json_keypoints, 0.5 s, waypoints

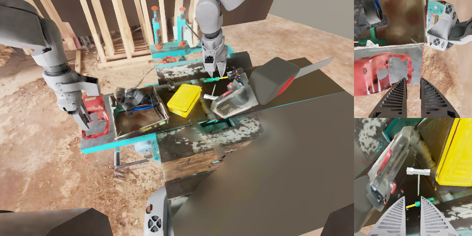R 652 -176 152, 26 -31 -92, 34 91 -21, 35. L 399 405 111, -14 12 -98, -95 -29 10, 35. Base. Head 0 55. Camera 58 26 599, 59 0 -80, -2 -100 -2
{"right": {"points": [621.4, -139.5, 261.8, 642.6, -201.6, 157.6, 661.6, -151.1, 146.0]}, "left": {"points": [416.1, 390.7, 228.8, 373.0, 397.1, 113.7, 425.3, 412.7, 108.0]}, "base": [0.0, 0.0, 0.000], "head": [0.000, 0.952]}

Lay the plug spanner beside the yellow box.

{"right": {"points": [620.7, -138.1, 263.4, 641.6, -200.5, 159.1, 661.0, -148.7, 147.3]}, "left": {"points": [416.1, 390.6, 229.0, 372.9, 396.9, 113.9, 425.5, 412.6, 108.2]}, "head": [0.000, 0.949]}
